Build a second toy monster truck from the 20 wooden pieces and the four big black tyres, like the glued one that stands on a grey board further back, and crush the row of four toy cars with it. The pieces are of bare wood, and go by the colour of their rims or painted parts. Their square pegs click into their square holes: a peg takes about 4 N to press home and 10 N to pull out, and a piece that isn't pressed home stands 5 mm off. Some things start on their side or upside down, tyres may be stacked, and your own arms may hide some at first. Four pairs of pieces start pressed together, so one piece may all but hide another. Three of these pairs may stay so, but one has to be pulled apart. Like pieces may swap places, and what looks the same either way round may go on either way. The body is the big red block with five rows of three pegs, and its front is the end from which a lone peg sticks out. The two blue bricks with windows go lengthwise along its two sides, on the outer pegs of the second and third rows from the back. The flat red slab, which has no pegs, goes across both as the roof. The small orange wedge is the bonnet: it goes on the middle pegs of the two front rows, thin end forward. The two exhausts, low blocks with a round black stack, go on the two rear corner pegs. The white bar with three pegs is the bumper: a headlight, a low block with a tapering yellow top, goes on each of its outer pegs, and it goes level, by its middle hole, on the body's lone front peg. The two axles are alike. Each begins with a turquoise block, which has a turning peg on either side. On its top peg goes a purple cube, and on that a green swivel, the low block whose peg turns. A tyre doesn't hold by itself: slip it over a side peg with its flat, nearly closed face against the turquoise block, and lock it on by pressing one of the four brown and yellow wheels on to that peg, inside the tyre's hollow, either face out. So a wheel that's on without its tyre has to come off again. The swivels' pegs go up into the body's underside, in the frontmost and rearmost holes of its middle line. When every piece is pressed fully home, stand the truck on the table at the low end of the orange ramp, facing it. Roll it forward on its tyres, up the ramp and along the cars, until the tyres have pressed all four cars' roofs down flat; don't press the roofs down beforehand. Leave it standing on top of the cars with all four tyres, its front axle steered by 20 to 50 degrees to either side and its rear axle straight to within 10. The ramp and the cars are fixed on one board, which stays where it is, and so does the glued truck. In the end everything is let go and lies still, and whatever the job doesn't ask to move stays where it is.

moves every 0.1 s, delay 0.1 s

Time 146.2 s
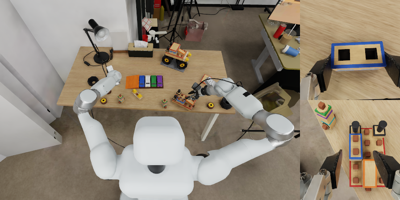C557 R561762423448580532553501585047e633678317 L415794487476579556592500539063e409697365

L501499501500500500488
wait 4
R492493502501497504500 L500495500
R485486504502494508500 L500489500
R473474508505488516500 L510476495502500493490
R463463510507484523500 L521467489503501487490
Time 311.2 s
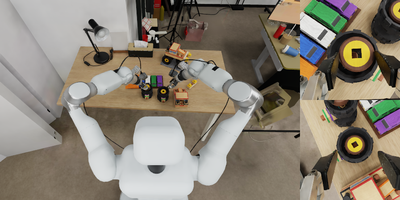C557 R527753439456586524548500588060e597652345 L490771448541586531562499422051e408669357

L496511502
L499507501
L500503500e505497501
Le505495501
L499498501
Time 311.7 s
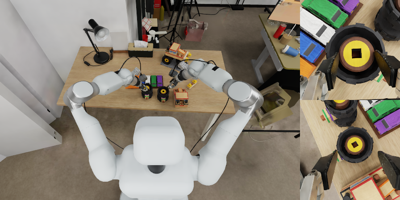C557 R527753439456586524548500588060e597652345 L489775449540586531562499422051e411668358

hold
hold
hold
L502500501
L502501501
L502503501
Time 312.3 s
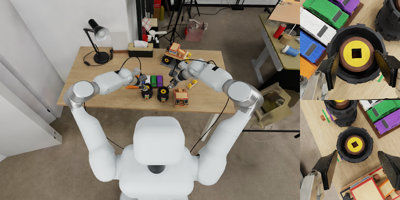C557 R527753439456586524548500588060e597652345 L489775449540586531562499422051e412667359

L501504501e511493503
L500505500e513492503
L497505500
L497507499
L497509499499500501490
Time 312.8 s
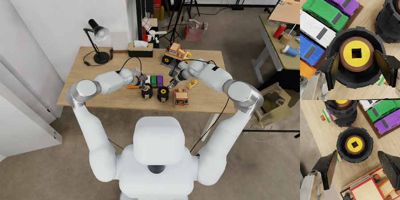C557 R527753439456586524548500588060e597652345 L490775450541585532562499422051e415665359

L497511498
L497513497e509499503
L496514495498500502490e509498503
L493516493497500503490
L500500500500500500490
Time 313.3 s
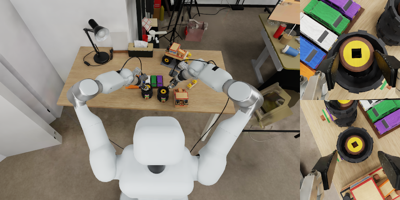C557 R527753439456586524548500588060e597652345 L491775451542585533562500422051e417664360

hold
L499502499
L499502499
L497492497
L495481496
L485469488
L476464481499500501490
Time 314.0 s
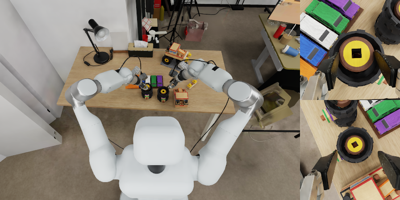C557 R527753439456586524548500588060e597652345 L489771449541585532562500422051e415662357

L470488476
L470512476499500501490
L481519481
L494506493
L502498500
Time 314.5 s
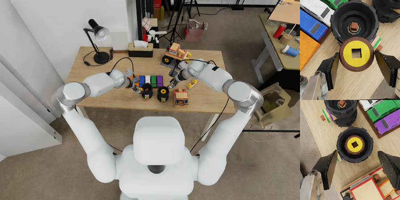C557 R527753439456586524548500588060e597652345 L477769440540586531562499422051e406658349

L502498500
L501498500
L501498501
Le504496500
hold
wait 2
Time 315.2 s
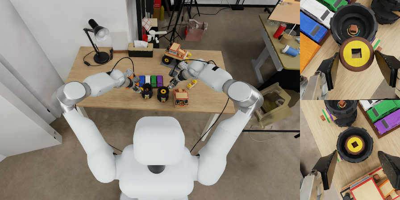C557 R527753439456586524548500588060e597652345 L478768440540586531562499422051e407657349

hold
L503501503500501500490
L507501506500503500490
L515501512500507500490
L522501517500509499490
L526500521501509499490
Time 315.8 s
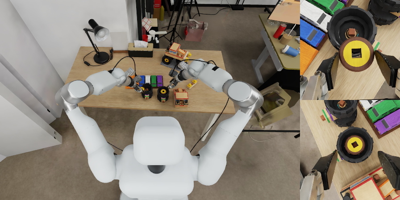C557 R527753439456586524548500588060e597652345 L481769442542587527556498417051e411658352

L525500522501510499490
L518505515501507500490
L509510510
L504513503
L503513501
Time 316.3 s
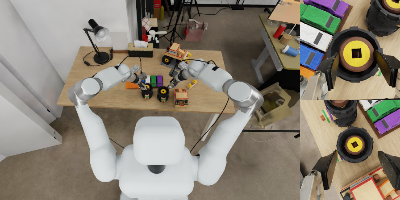C557 R527753439456586524548500588060e597652345 L489772449545586523547499412051e419663360

L503507501
L502502500
L502499501
L502499501
L502499501
L502499501
L502499501
L502499501
hold
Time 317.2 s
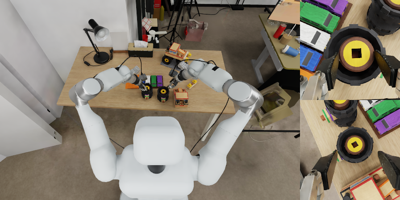C557 R527753439456586524548500588060e597652345 L489775449545586523547499412051e419664361

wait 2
L501501500
L501502500501500499490
L501503500
L500505498
L501505498
L500506497
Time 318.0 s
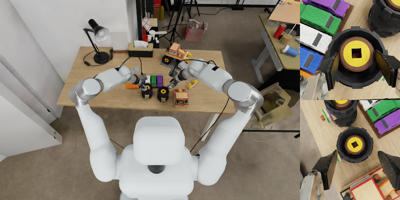C557 R527753439456586524548500588061e597652345 L490775450546585524547500412051e419665361

L499508497
L499510497
L498512496
L496514495498500501490
L495515494497500502490
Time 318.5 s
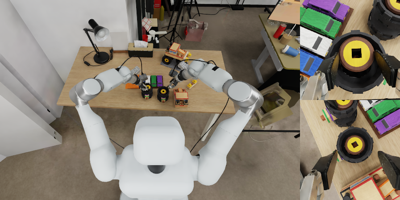C557 R527753439456586524548500588061e597652345 L491775450547584525547500411051e419666361

L500500500500500500490
L500500500
L499502498
L499502498
L499502498
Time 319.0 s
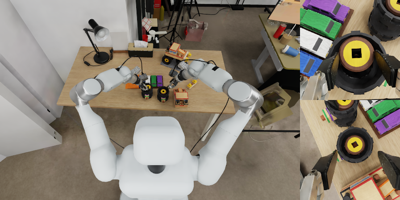C557 R527753439456586524548500588061e597652345 L492775451548584525546500411051e419665361

L496492497
L494481496
L482469491499500501490
L470464486
L462488483499499501490
L462514481498499502490
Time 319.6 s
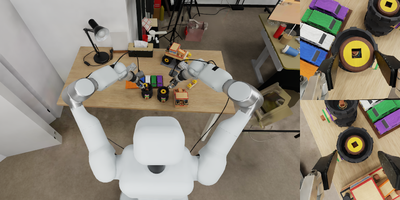C557 R527753439456586524548500588061e597652345 L484764447547585525546500411051e414660355

L477520484497500502490e482508494
L492508494e490507498
L502499499
L502499499
hold
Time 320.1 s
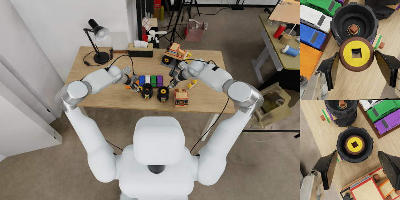C557 R527753439456586524548500588061e597652345 L476768443545586523547499412051e407660352

hold
L502495498500495500490
L504490497500491500490
L510482492500482499490
L513478490501474499490
L517486484500473500490
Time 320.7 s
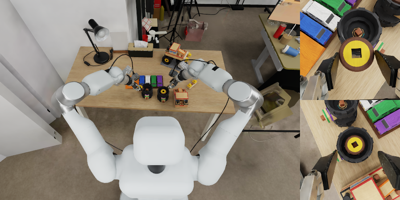C557 R527753439456586524548500588061e597652345 L477764443539586533566499425051e406657349

L518495482500472500490e511482494
L515506484500475500490e518486502
L512513485500479501490
L509518489499482501490
L511520489499485500490
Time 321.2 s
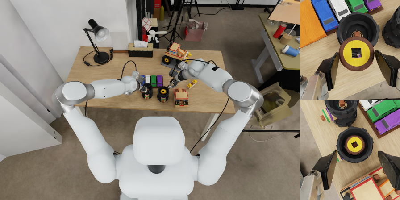C557 R527753439456586524548500588061e597652345 L483764437520585548593499464051e410652347

L506512494500491500490e502512510
L503505496e495510505
hold
hold
hold
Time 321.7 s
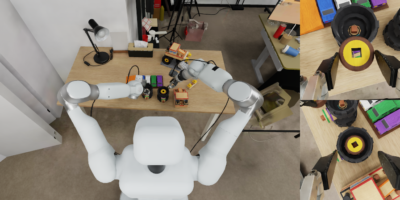C557 R527753439456586524548500588061e597652345 L485768435514586550597499474051e413655351

hold
L500501504
L502501508500501500490
L505501518500502500490
L507501526500502500490e500519513
L508501531501502500490e500523515
L509502530501502499490
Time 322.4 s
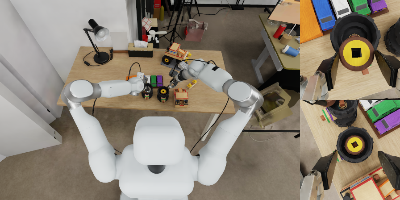C557 R527753439456586524548500588061e597652345 L487769442515586549596500471051e414658355

L506506520
L503510511
L501513503
L500513501e496514505
L499508501e495511503
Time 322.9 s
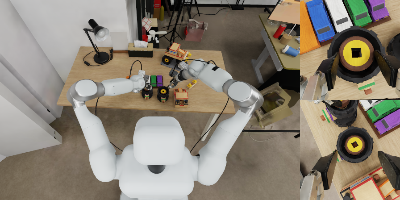C557 R527753439456586524548500588061e597652345 L489773449516585549595500469051e416664359

L501503501
L501499502
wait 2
L501500501
L501501502
L501502502
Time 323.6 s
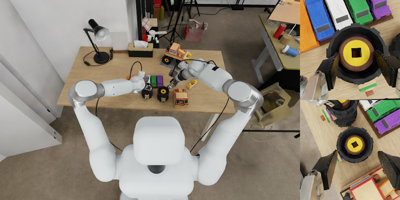C557 R527753439456586524548500588061e597652345 L489775449516585549595499469051e415666360

L501503501
L501504500
L500505500
L500505500
L500506500
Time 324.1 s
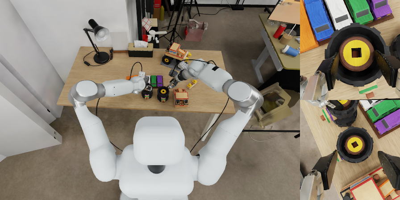C557 R527753439456586524548500588061e597652345 L490776449516585549595499469051e416667360

L500507500e497507502
L499508498e497507502
L499509497498500499490
L499509497
L498510496
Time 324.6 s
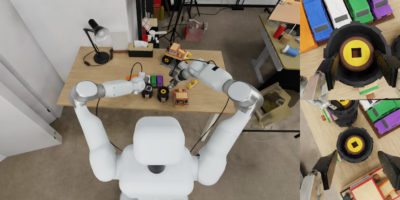C557 R527753439456586524548500588061e597652345 L490777450517585550595499469051e415669361

L498512494
L500500500500500500490
hold
hold
L500502499
L500501500500500500514
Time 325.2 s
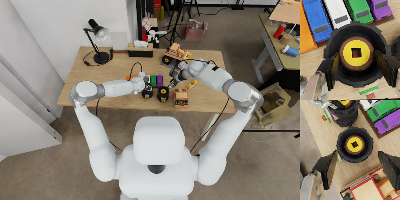C557 R527753439456586524548500588061e597652345 L490777450517585550595499469051e415669361

L500500500500500500508
L500497500500500500505
L499496499
L500490500
L500484501
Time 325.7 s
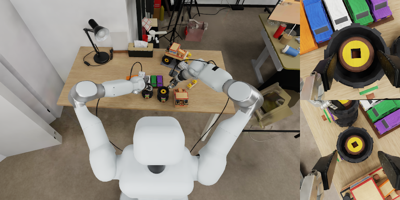C557 R527753439456586524548500588061e597652345 L490776450517585550595499469057e415669361

L500487501500500500485
L500493500500500500484
L500498499500500500473
L500497499501500499481
L500498499500500499488
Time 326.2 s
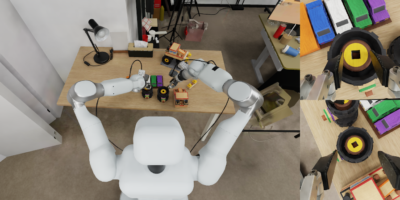C557 R527753439456586524548500588061e597652345 L490773450517585549595499469034e415667360

hold
L501498500
L501498501
L501498501
hold
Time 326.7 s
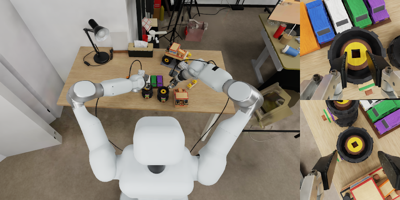C557 R527753439456586524548500588061e597652345 L490773450518585549595498469026e414667359

hold
L500503500
L500505500
L500507500
L500509500
L498509499
L497509497
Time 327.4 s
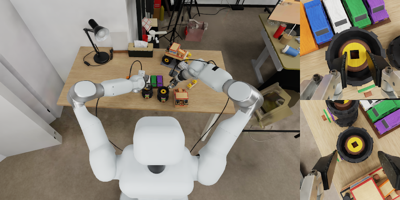C557 R527753439456586524548500588061e597652345 L490774450518585550595498469026e414668360

L497511496499499501500
L496513494498500502500
L495514493497500502500
L495515492497500501500
L495513493
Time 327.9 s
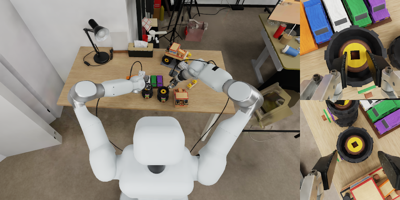C557 R527753439456586524548500588061e597652345 L490775450518585550595498469026e415668360

L495511494
L496511494
L496512494
L495511494
L495511494
L496511494
L496511494
R509500499500504501500 L498506497499500501500
R519500498501507501500 L500500500500500500500
R540501496502514501500
R553502494504519502500 L499502499
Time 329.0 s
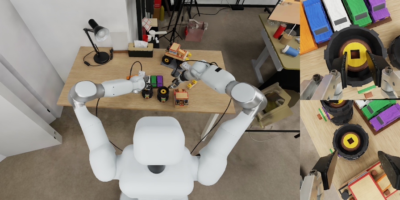C557 R533752440457585529555499584061e602652341 L490775450518585549595498469026e415668360

R560502491504522503500 L499502499
R558503489503522503500 L499502499
R557502490504521503500 L499502499
R558502491504521503500 L499502499
R558502491504521503500e525511462 L498497496
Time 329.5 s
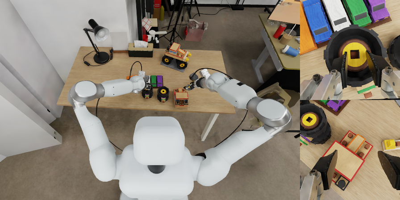C557 R565753438470580551583496555061e620656321 L491775450518585549595498469026e414668360

R558501492504521503500e522512464 L497491494
R557501493504521503500 L497476495505502503500
R556501493504521503500 L498464497511505506500
R553501493504520503500 L504464508520509511510
R551501494504519503500 L508470518526512515510e507495501
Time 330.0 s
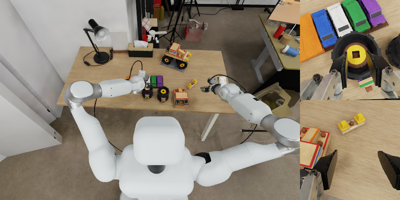C557 R596753435490575566598497519061e632664304 L489765450515580558593507465027e413663357

R549501495504519502500 L512476518527513517511e512501506
R547501495504518502500 L514477518527513516506
R525501496502510502500 L517478515527514517505
R506501498 L515479513527514517500
L519478509527514517500e516507510
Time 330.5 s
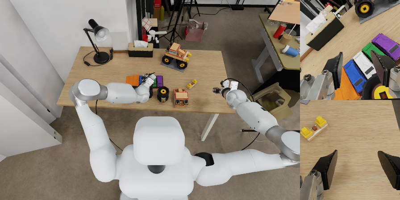C557 R616754433506571570600500492061e637672295 L496749461514544589575554461040e421661360

L520478507527514517500e513512511
L521483502523513514510
L519484501520512512510
L522480500523513514509
L525478498526515516500e507515509
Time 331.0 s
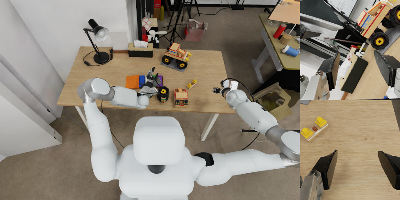C557 R616754433506571570600500492061e637672295 L508736463531507595547586478050e429664364

L528484494526516517500e501519509
L525486494525515516500
L529489489525517517500
L530490486525517518500e504511505
L525496487522515517512e495514504
